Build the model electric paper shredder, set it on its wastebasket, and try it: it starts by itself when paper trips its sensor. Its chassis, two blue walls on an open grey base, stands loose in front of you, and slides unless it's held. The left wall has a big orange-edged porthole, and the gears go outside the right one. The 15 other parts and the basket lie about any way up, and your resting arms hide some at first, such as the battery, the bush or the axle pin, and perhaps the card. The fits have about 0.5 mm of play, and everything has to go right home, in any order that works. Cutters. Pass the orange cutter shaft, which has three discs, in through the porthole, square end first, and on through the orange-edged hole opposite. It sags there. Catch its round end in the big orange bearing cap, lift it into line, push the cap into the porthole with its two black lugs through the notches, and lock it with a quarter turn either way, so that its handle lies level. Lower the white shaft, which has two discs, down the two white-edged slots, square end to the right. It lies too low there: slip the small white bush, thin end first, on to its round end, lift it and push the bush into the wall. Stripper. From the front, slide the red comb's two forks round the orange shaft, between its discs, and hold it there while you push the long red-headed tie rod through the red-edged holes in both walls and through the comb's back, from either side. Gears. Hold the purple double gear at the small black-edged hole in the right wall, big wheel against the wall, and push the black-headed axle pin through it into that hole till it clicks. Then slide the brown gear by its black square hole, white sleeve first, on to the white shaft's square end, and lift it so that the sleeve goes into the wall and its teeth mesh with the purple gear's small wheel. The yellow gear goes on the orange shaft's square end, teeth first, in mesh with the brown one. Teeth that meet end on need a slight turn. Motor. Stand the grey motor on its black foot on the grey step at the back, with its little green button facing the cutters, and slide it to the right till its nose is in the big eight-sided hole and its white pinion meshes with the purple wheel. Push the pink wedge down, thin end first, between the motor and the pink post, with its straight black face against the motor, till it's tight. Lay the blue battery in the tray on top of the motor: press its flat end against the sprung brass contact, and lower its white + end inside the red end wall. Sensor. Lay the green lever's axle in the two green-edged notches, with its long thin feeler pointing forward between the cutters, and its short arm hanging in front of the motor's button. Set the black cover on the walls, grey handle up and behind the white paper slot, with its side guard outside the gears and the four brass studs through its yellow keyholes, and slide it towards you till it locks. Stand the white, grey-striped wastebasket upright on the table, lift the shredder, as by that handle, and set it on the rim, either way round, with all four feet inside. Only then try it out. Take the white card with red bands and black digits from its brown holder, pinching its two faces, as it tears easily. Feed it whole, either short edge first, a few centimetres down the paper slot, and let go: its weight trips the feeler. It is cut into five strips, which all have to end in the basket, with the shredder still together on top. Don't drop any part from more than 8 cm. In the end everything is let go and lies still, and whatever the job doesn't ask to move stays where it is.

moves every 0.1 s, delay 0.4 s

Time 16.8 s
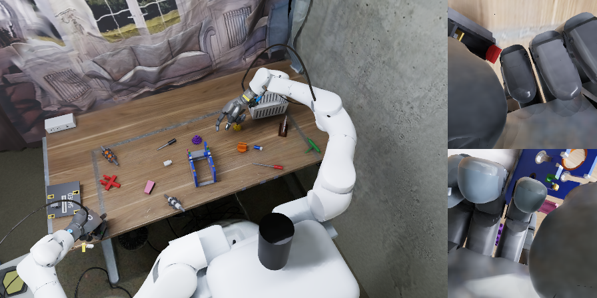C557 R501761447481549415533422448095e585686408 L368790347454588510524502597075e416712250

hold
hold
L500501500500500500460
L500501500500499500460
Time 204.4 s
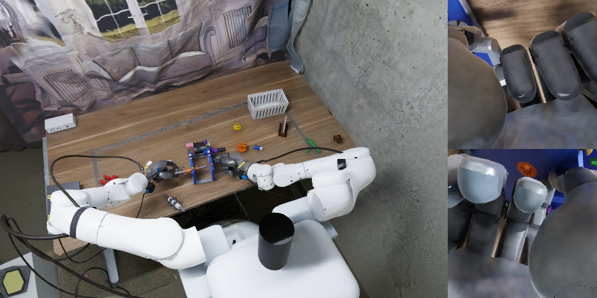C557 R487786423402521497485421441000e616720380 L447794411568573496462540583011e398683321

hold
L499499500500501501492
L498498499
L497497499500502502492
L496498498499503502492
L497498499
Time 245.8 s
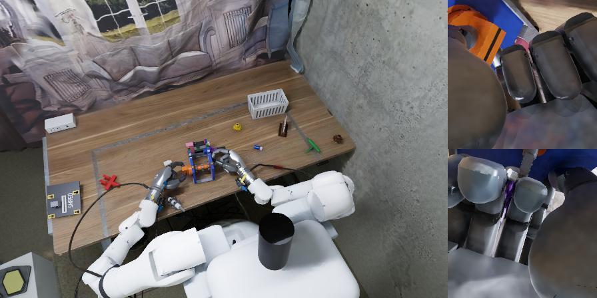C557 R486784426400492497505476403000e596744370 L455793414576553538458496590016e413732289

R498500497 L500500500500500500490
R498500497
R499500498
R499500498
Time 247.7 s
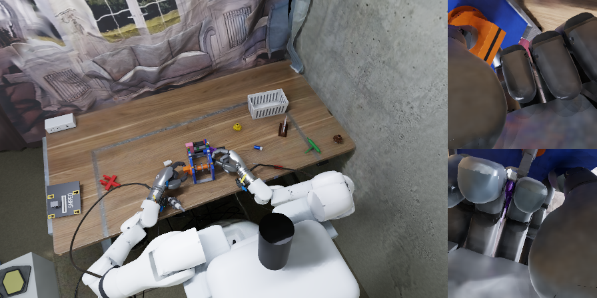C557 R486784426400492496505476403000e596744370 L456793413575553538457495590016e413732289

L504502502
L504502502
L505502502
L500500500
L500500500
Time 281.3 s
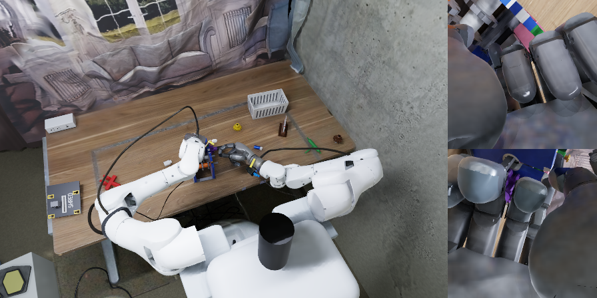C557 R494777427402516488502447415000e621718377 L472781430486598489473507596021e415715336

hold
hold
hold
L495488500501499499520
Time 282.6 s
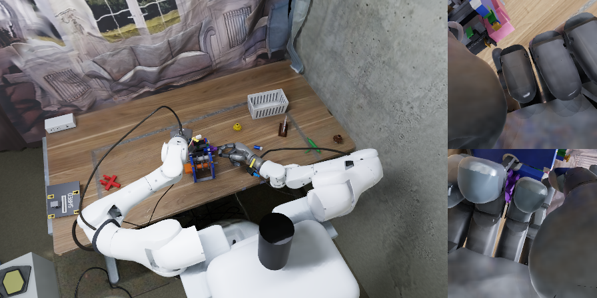C557 R494777427402516488502447415000e621718377 L459769431504600505463496593039e406715320

L478531490504494493500
L478531490503494493500
L479528495506494491500
L476530493505493492500
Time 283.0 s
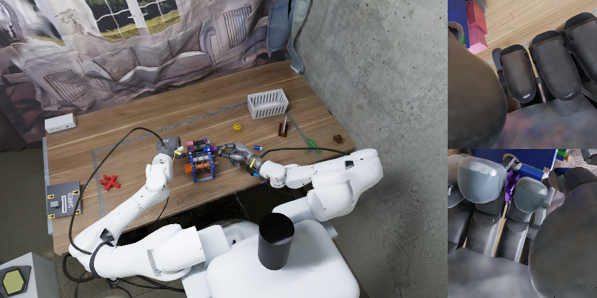C557 R494777427402516488502447415000e621718377 L449778430520595522451490587039e404719304

L479528492503495494500
L484522494503497496500
L485518495502497497500
L489515496501497497500
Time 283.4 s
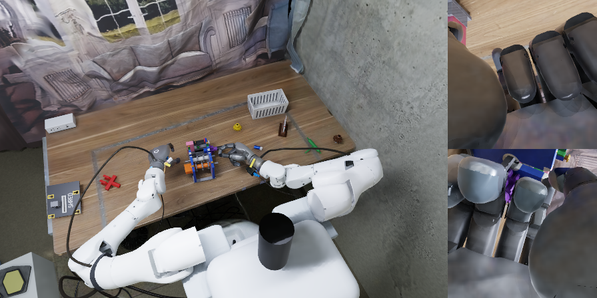C557 R494777427402516488502447415000e621718377 L440787428528591532443489582039e405722296

L492512497501498498500
L494509498501499498500
L494509498501499498500
L494508498501498498500
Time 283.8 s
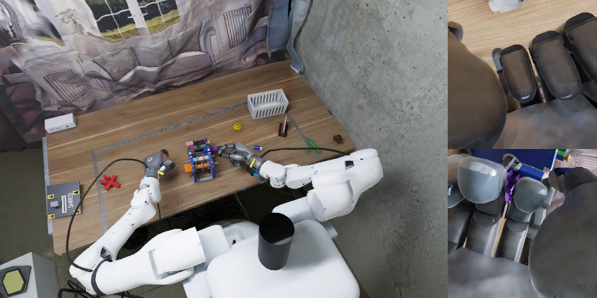C557 R494777427402516488502447415000e621718377 L435793427531588537440488579039e407724293

L494509498
L496508498500499498500
L497505499
L499503499
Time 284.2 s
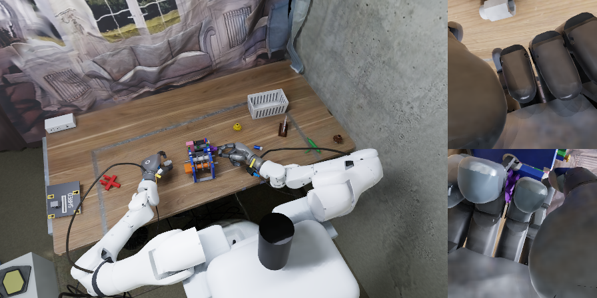C557 R494777427402516488502447415000e621718377 L432796426532586539438488578039e407725292

L500502499
L501502499
L501502499
hold
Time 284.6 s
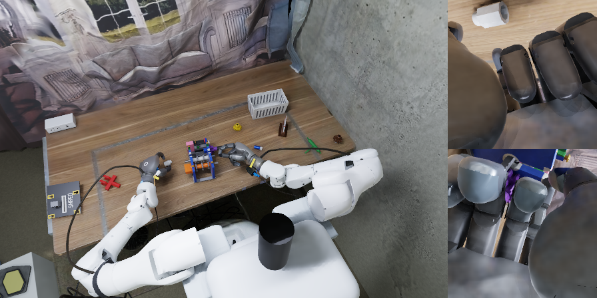C557 R494777427402516488502447415000e621718377 L431797426533586540437488577039e408725292

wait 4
L494508505500504500500
L489514508500507500500
L487513507499505500500
L492511507499504500500
L497510507500505500500
L497511506500504500500
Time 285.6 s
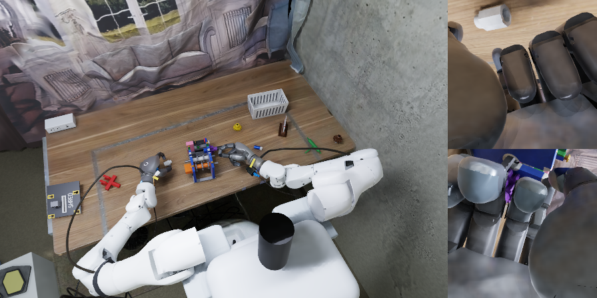C557 R494777427402516488502447415000e621718377 L430800427535585538441489580039e408726293

L498510506499503500500
L501508505
L503506504
L504506503
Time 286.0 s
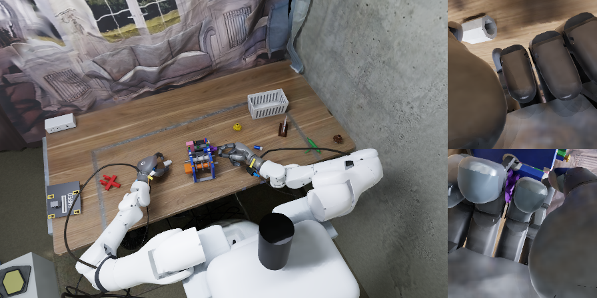C557 R494777427402516488502447415000e621718377 L428804430538586536446489583039e409727297

L504507502
L503505502
L503503501
L502502500
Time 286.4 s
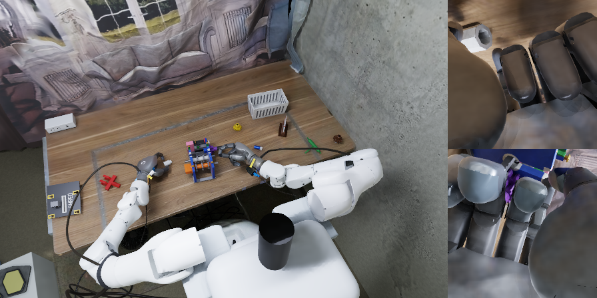C557 R494777427402516488502447415000e621718377 L428807431538586534447490584039e410729299

L502502499
L501502499
L501502499
L501502499
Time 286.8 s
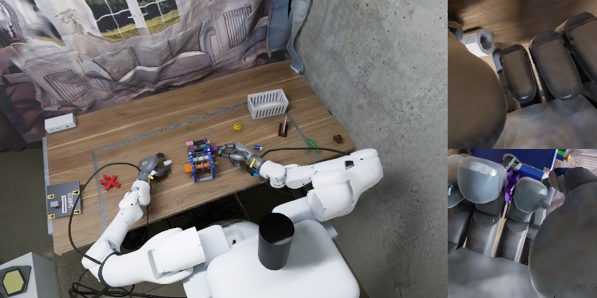C557 R494777427402516488502447415000e621718377 L428808432538586535447490584039e411730300

L501502499
L501502499
L501502499500501500460
L501501499500501500460
L498502499500500501485
L499502499500500501485
L500502499499500500485
hold
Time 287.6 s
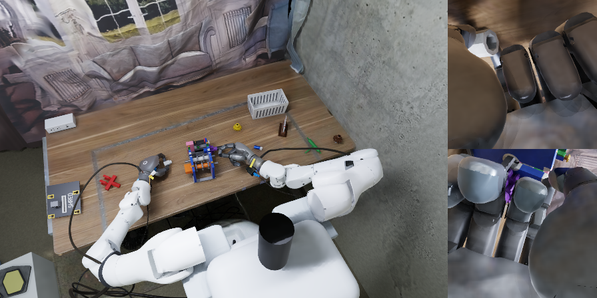C557 R494777427402516488502447415000e621718377 L429808432539585535448489585019e411730300

hold
hold
hold
hold
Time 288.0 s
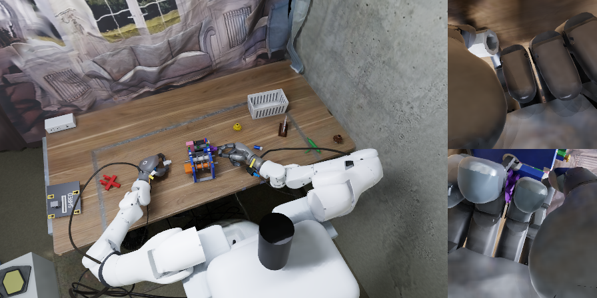C557 R494777427402516488502447415000e621718377 L429808432538586535448489584019e411730300

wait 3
R500500500500500500540 L500489499
R500500500500500500540 L500476499
R494489499497500497540 L502471498495502498490
R489477497494500494540 L504471499490505496490
R484462497493500493540 L505476499488506495490
R483456497491499492532 L503478501489505495490
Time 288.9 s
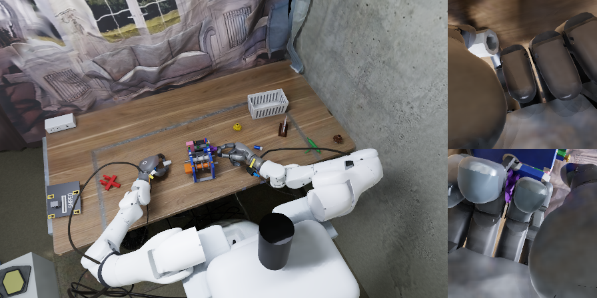C557 R494777427402516488502447415035e621716377 L429806431538586533447491585019e409727300

R485462497493499493516 L502484502492504497490
R484463499493499492506 L504486502491505496490
R485467498490499489500 L507487499487506494490
R482466499490498489500 L508487499485506494490
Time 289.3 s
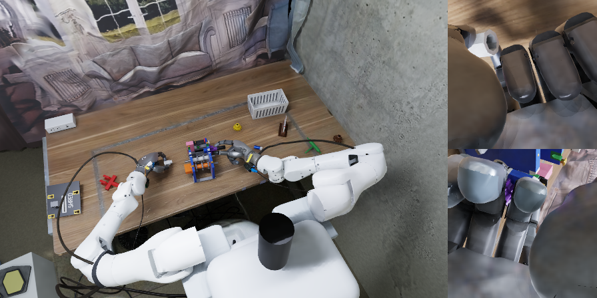C557 R490770426404526486494436424087e622710380 L432800428547587513453512587019e406722300

R481469501490498489500 L509487500486506494490
R482482502489499488500 L511488501486506494490
R483489504489500488500 L512489501485507494490
R484499504489500488500 L514489504485507493490
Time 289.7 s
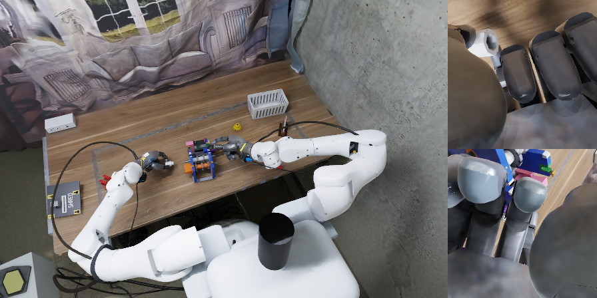C557 R486760423409537480484425435092e618701388 L434798424554584492461533586019e405719306

R485505505490500489500 L515489507487505494490
R490506505494500492500 L511491508492503496490
R493506504496500494500 L509493508498502498490
R494507501496500495500e482485509 L507496506
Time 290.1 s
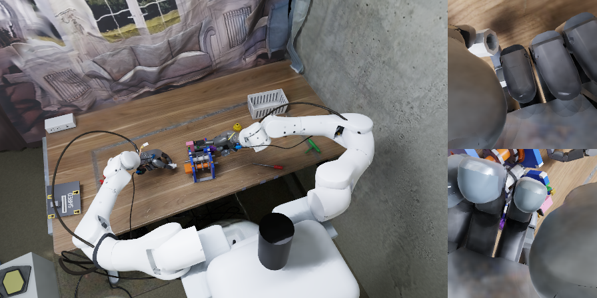C557 R479758421417547471471418450092e606696398 L439797421559574468473556578019e406718316

R493507500496500496500e483482509 L507497504
R495506502497500496500 L507497504
R495506501497500496500 L507497504
R495506500497500497500 L506497504
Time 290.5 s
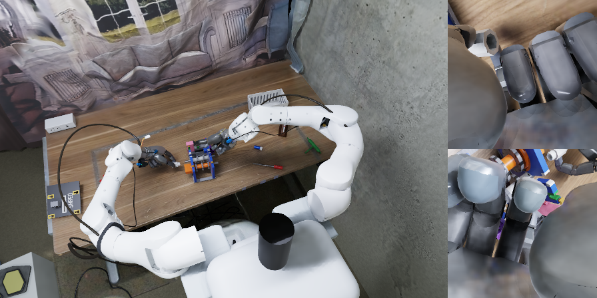C557 R476761421422552466463417458092e596694404 L442795423561569461477563574019e408717324

R495506500497500497500e486483505 L506497504
R497504500498500497500e488479505 L505497504
R499501503 L504497503
R501500503 L502497503
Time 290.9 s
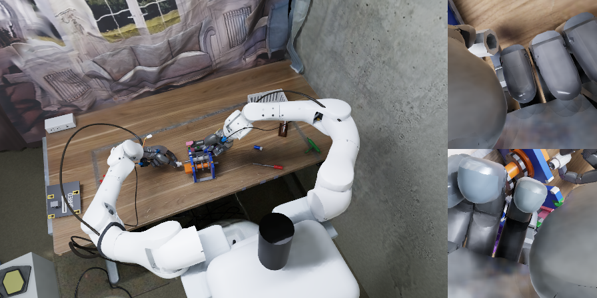C557 R473763421424554463460417462092e590689406 L444795423561569461477563574019e409717324

L502497503
R499500500 L501497503
L501497503
L501497502
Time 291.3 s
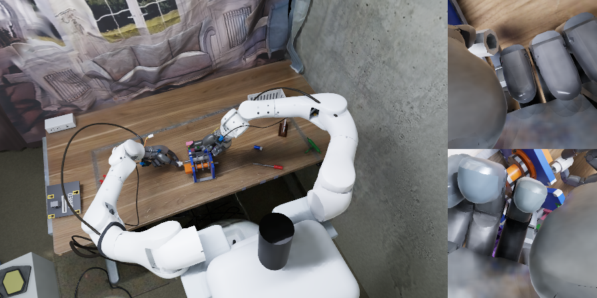C557 R473764421426555463457418463092e587685408 L445795423561569460477563574019e409718324

L501498502
hold
hold
hold
hold
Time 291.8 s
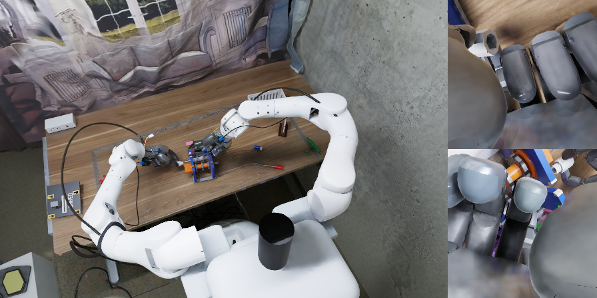C557 R473764421426555462457418463092e587685408 L445795424561569461477563575019e409717324

L500499500500497502490
L501498499499495505490
L502498497498495506490
L503498496498495505490
L502500497499497503490
L502501497
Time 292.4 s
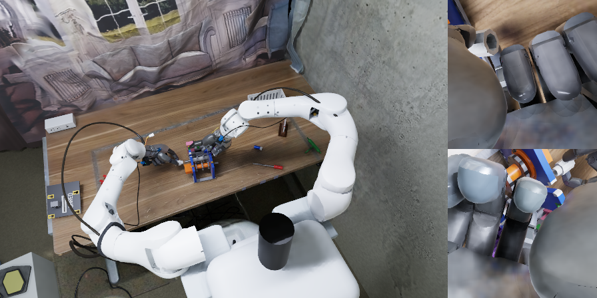C557 R473764421426555462457417463092e587685408 L445794425560571463472562574019e408717323

L500503497
L500503497
L500503497
L500502497
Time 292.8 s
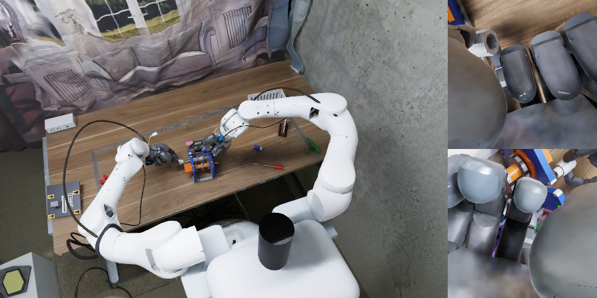C557 R473764421426555462457417463092e587685408 L446793424558573465466561572019e407716322

L501502498
hold
hold
hold
hold
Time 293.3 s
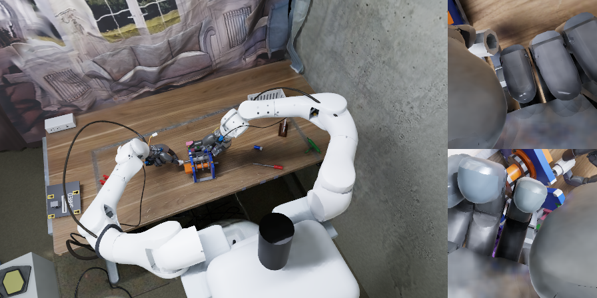C557 R473764421426555462457417463092e587685407 L445793424558573465466561571019e407716322

R504504503505504506460
R508509505509507512460
R513513499509507514460
R512513494509506514460e535522483
R512511495509507513462e530521482
R512512495509507513486
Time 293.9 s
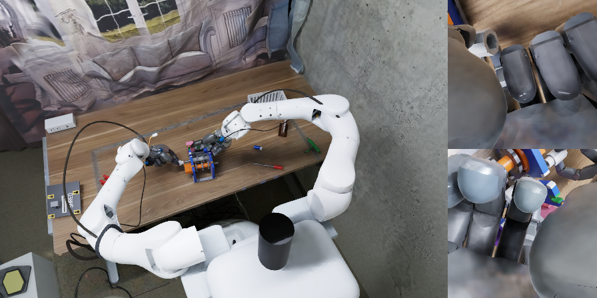C557 R474765426417550473464417457045e594689405 L446794424558573465466561571019e407716322

R512512496509507513500
R513512496509507513500
R513511496509508512500
R514510498510508512500
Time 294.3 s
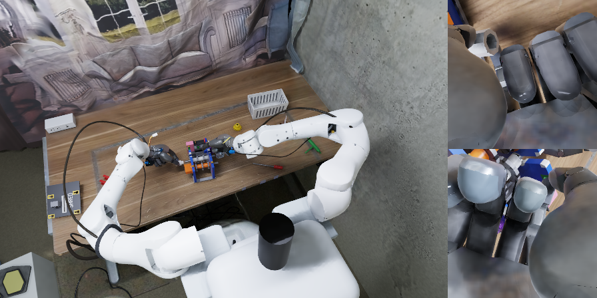C557 R477766427408537487475419447000e605697399 L446794424558573465466561571019e407716322

R513510499511508511500
R514511501511508510500
R512510501512508509500
R513508503513508509500
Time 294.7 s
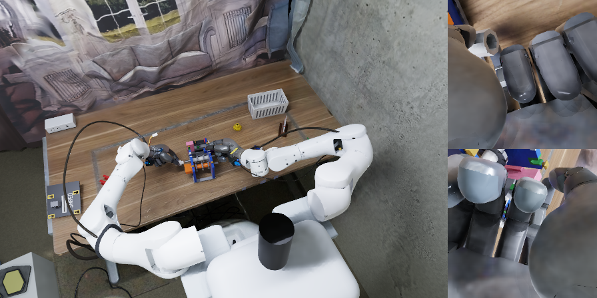C557 R480766428402519501485426435000e610708392 L446794424558573465466561571019e407716322

R513507503514508507500e496538475
R513507504515508506500e500544464
R514506507516507504500
R515506510517507502500
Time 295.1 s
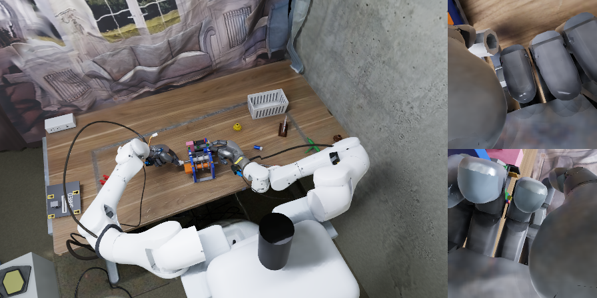C557 R484765429401502513488438422000e609721385 L446794424558573465466561571019e407716322

R514508511518505499500e495527472
R514511510517504496500
R513518510516501493500
R510521509516498490500
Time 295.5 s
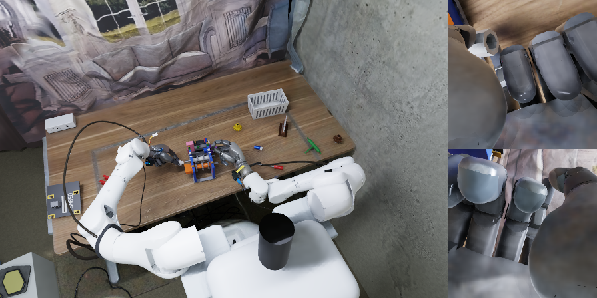C557 R488765430402490519486462409000e606735375 L446794424558573465466561571019e407716322

R506529508513496488500e495511487
R504531507510495489500e495513485
R506527507506497492500
R506522507504498494500
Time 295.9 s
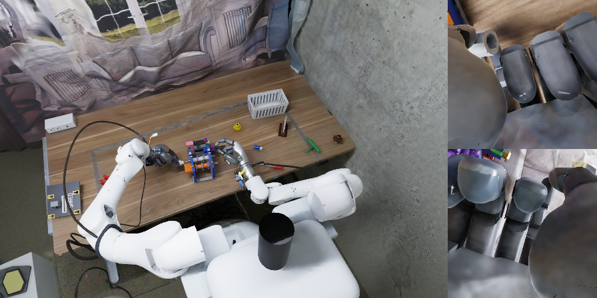C557 R491770432402494517484483403000e604740369 L446794424558573465466561571019e407716322

R501516504502497495500
R499514502502497496500e496507491
R499511502502498497500e497508489
R503510504500500498500
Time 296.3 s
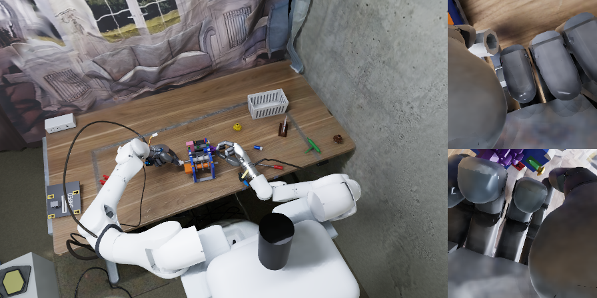C557 R491780433401505510490495401000e602743366 L446794424558573465466561571019e407716322

R501507503
R496503501500500499500
R494503499501499499500
R494504500e496505493
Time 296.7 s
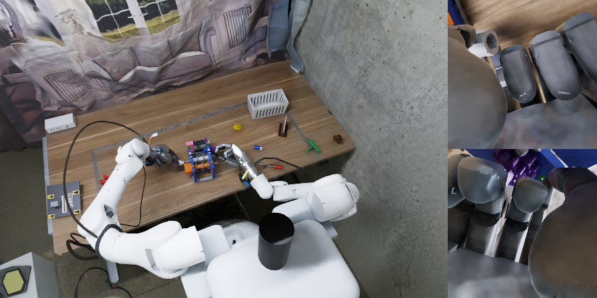C557 R490785433401510506494498400000e600745365 L446794424558573465466561571019e407716322

R496503500e498505491
R501501502
R503502503
R502501502
